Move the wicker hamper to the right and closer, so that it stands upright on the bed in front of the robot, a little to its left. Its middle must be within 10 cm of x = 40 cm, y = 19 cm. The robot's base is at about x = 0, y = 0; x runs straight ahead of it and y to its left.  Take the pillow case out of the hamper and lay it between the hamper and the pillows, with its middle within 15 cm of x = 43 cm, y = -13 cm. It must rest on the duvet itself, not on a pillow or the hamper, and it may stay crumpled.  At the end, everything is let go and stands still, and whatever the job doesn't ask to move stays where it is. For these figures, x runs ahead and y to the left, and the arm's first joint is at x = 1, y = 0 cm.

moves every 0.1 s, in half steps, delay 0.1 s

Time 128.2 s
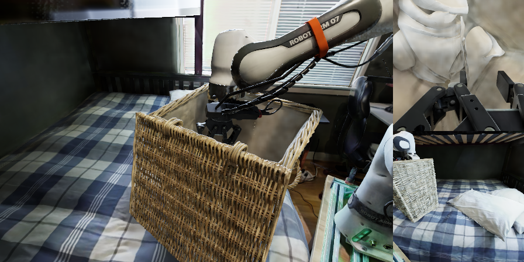C532 R515605377491599485401490492039e627498351

R500638502502494506500
R498630500502494504500
R498610500502494504500
R496594500502494504500
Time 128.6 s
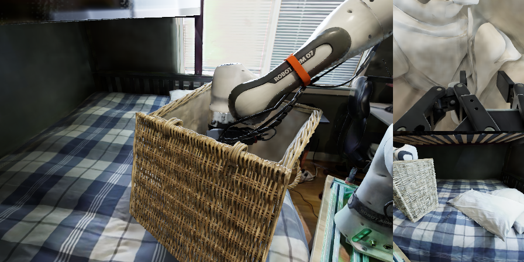C532 R515625377491599485401490491039e620500357

R496568500502494506500
R498548500502496506500
R498526500504496506500
R500514500504494506500
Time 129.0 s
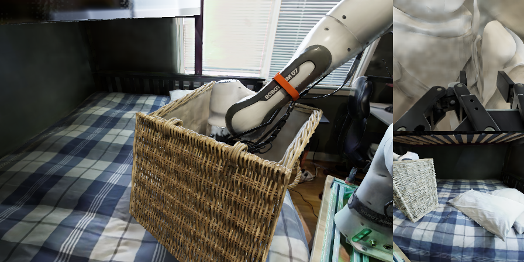C532 R515635377491598485401490491039e614502362

R502506500504494506500
R502504500504496504500
R504504500504496504500
R504504500504496504500
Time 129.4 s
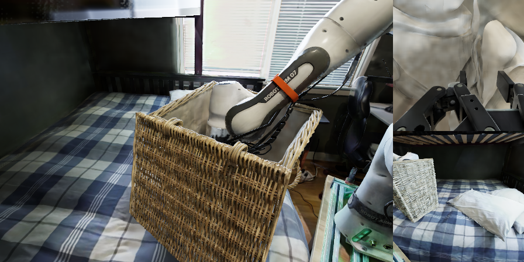C532 R515636377491598485401490491039e613502362

R504504500502496504500
R506504502
R504500504
R504498504
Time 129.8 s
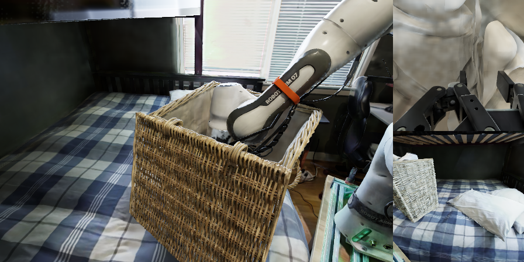C532 R515637377490599486401488489039e613502362

R502494502
R500494500
R500494498
R500496496
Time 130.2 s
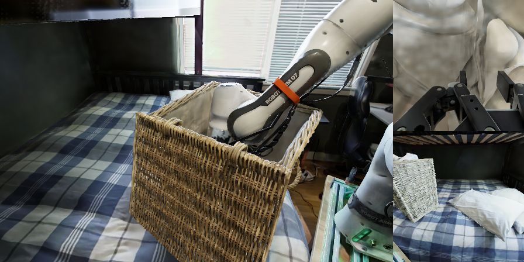C532 R515637378490599486401488488039e613502362

R502498496
R502498496
hold
hold
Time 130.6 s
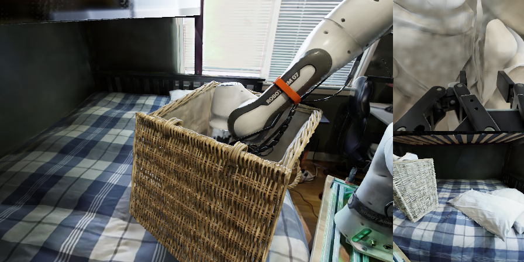C532 R515636378489598486401488489039e614502361

hold
hold
R498516494
R494532490
R491548488
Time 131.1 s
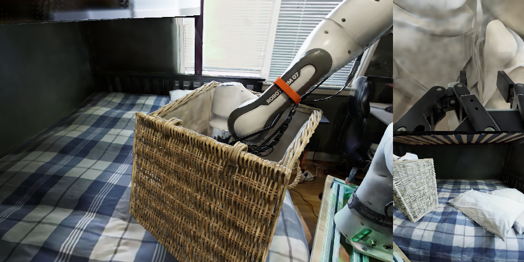C532 R515637377490598486401488489039e613502362

R486562491
R484568493
R482568497
R482556499
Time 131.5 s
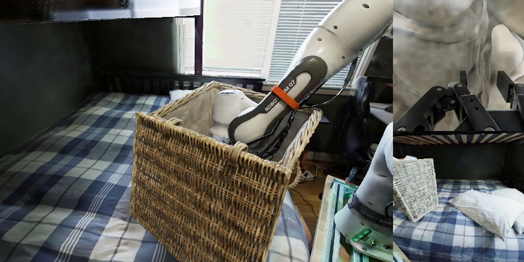C532 R515642375489598485401488488039e611503363

R484544503
R490536502502502498462
R494532504502502496462
R496532504502502496465
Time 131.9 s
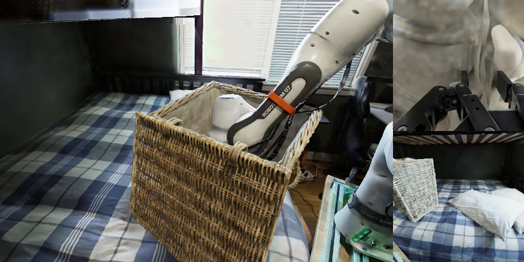C532 R513644375487598486402485488026e608504364

R502536504500502494475
R506538504500502492480
R506538504500502492482
R506538504500502492483
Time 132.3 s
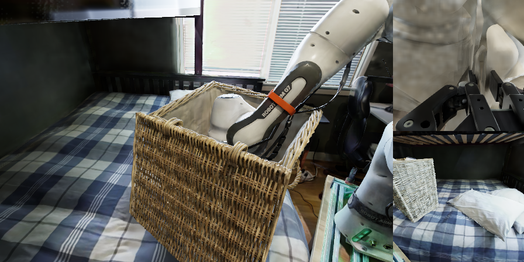C532 R512644375487598486402485488017e608504364

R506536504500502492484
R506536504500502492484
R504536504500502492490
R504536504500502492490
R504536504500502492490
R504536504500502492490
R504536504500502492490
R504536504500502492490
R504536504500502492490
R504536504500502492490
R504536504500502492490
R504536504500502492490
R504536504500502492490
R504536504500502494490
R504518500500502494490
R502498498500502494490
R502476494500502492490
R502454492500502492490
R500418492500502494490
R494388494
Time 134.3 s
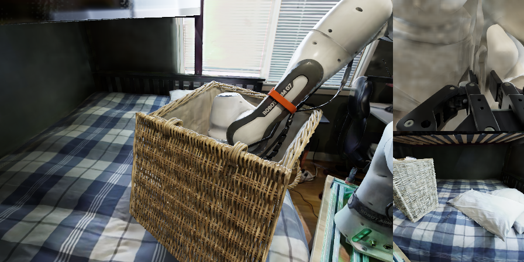C532 R513641374489598486402487487016e611503362

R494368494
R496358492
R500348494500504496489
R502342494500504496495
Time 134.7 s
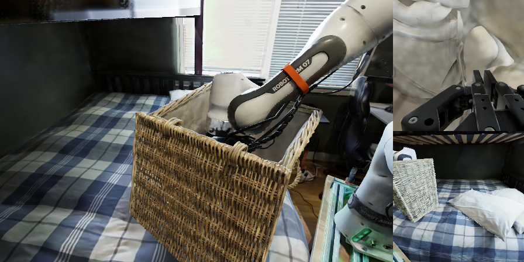C532 R512624374488598486402486486003e619500357

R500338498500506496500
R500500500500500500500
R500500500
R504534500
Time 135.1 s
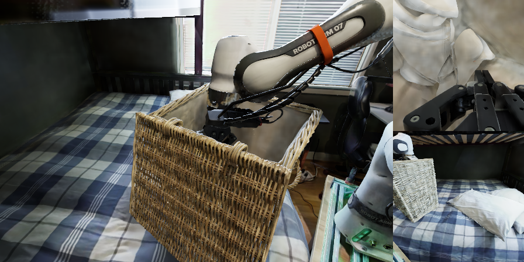C532 R513607372488598487402486485001e628498350

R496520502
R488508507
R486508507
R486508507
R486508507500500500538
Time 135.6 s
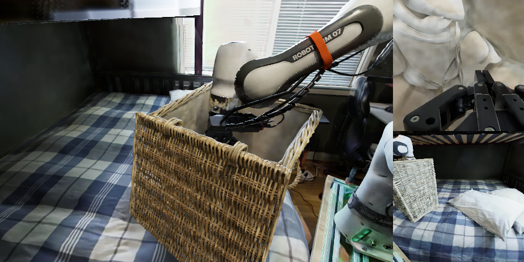C532 R514609372489598486402487485001e628498351

R488506505500500500538
R488504503500500500535
R492500502500500500526
R494498502500500500517
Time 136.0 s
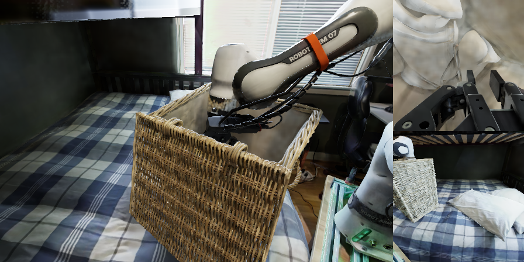C532 R513610372488598486402486486026e627498352

R498498502500500500508
hold
hold
R504500500
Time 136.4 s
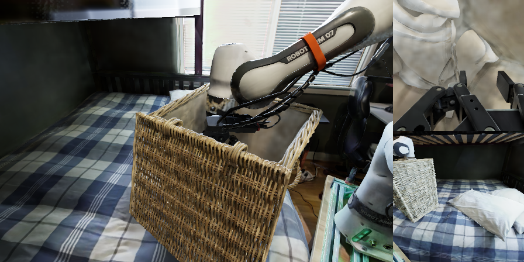C532 R512610373488598485402486486039e625498353

R504500500
R504500500
R504500500
R504500500
R506544508
R509588514
R511622520
R513640521
R509626522
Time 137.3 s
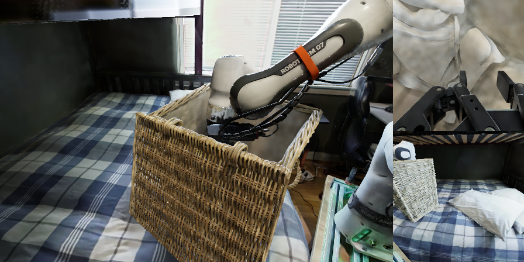C532 R513622374488598485402486486039e621500356

R507606518
R503574514
R500548510502500500500
R500524508
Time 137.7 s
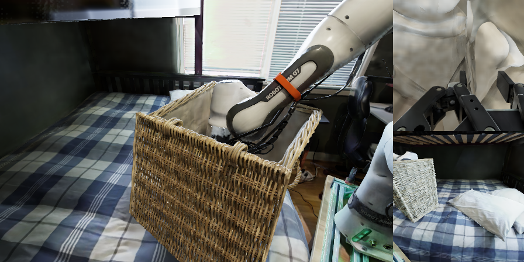C532 R514636376489598484402487486039e614502361

R500510506
R500502506
R500500506
R500500504
R500500504
R500500504
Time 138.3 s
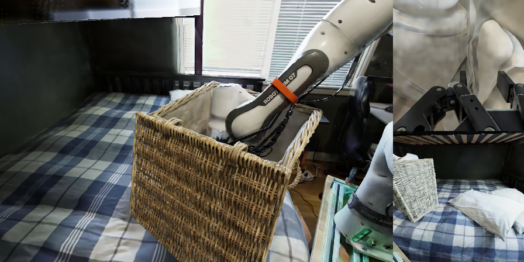C532 R514637377489598485402487486039e612502362

hold
hold
R504502502
R504502500
hold
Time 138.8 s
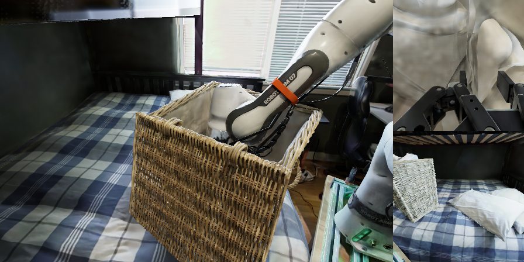C532 R514637377489598485402487485039e612502362

hold
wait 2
R502514498
R504532494
R504548490
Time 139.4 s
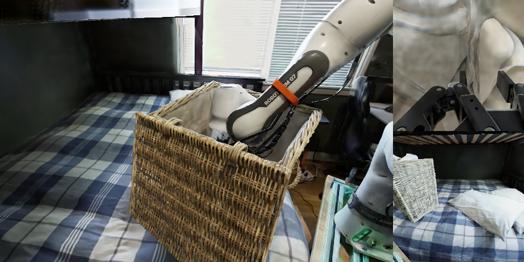C532 R514638377489598486402487486039e612503362

R499560486
R493560484
R489558482
R487544485
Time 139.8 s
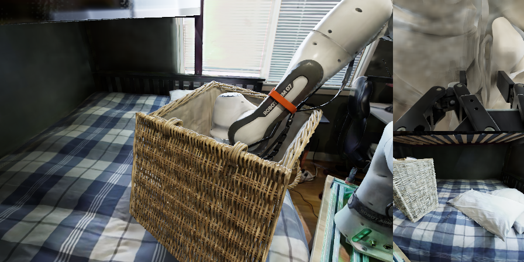C532 R515646377488598486402486486039e609504364

R491534486
R499530486496500496461
R501528488496500496461
R503528488496500494465
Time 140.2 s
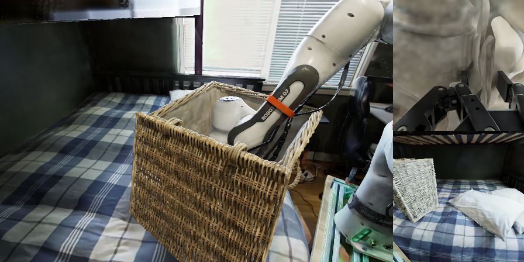C532 R513646376486598487402485486031e607505365

R509530488496500492475
R511532487496500492478
R511532487496500492479
R509530488496498492480
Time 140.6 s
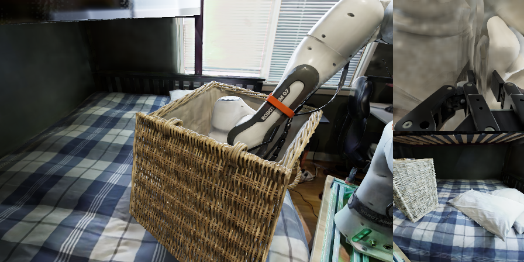C532 R513646376486598487402484486021e607505365

R509530488494498492480
R509530488494498492490
R509530488494498492490
R509530488494498492490
R511530487496498492490
R511530487496498492490
R511530487496498492490
R511530487496498492490
R511530487496498492490
R511530487496498492490
R511530487496498492490
R511530487496498492490
R511530487496498492490
R508518490496500492490
R506504490496500492490
R502492490496500492490
R498480490496502492490
R498466490496502492490
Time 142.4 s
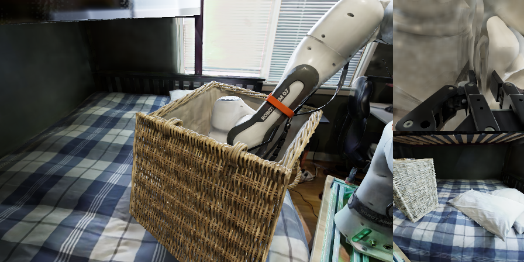C532 R512646376486598487402485487018e607505365

R496456490496500494490
R496448492
R496446490
R498452490
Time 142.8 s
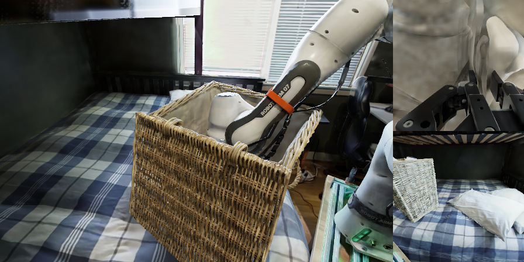C532 R511642376487598487402485487018e608504364

R500462490
R501472488496500496490
R501480488496502496490
R501484488496502496490
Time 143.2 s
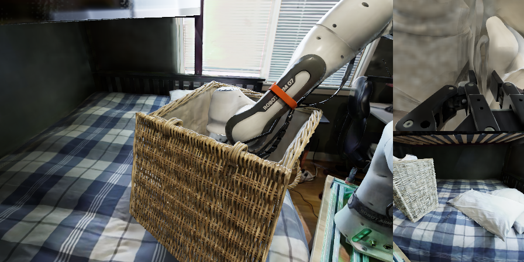C532 R511639376487598487402485487018e610503363

R501484488496500496490
R501484488496500496490
R499486488
R498488492
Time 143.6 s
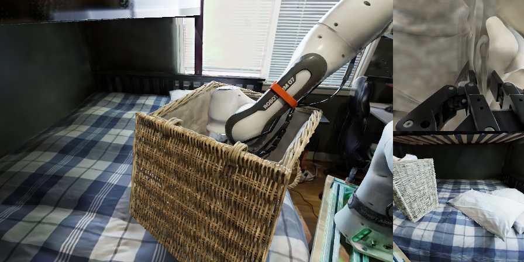C532 R512638376488598487402487487018e611503362

R498494494
hold
hold
hold
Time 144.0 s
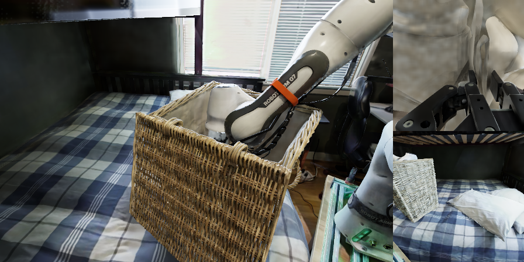C532 R511637375489598486402487488018e611503362

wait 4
R498486500
R498470502
R496450502
R496434504
R498414504
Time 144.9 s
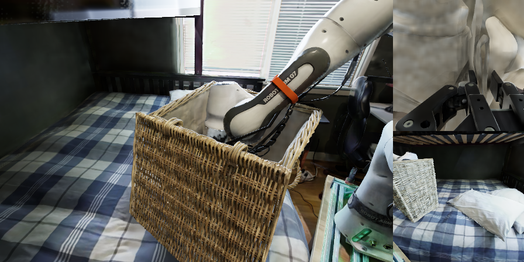C532 R511634375489598485402487488018e613502361

R500402504
R502394504
R504390506
R504390506
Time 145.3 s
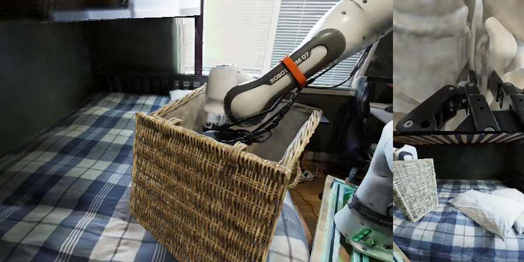C532 R510621375489598485402487487018e619500357

R504390506
R504380506
R504372504
R502364504
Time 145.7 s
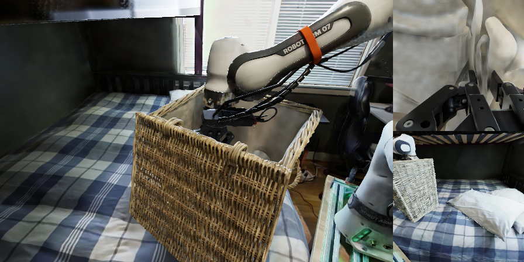C532 R511602375489598485402487486018e627498352

R502360506
R500360506
R500362508
R498364508
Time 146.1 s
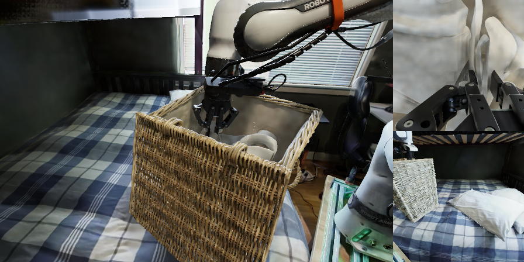C532 R511580374488598485402486486017e632498349

R496366510
R497368512
R495368514
R495368518
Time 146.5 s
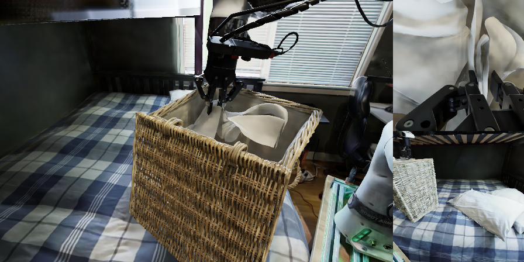C532 R512562373488598484402486486017e634497348

R493368520502504498490
R491368522504504498490
R485370525504506496490
R481382529504506496490
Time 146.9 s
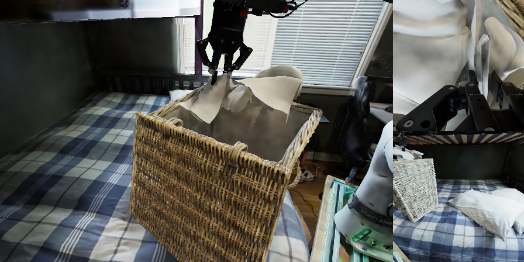C532 R514538372487598483402485485017e633498349

R477394531504506496490
R474424533504506496490
R472448533504506496490
R471476531504506496490
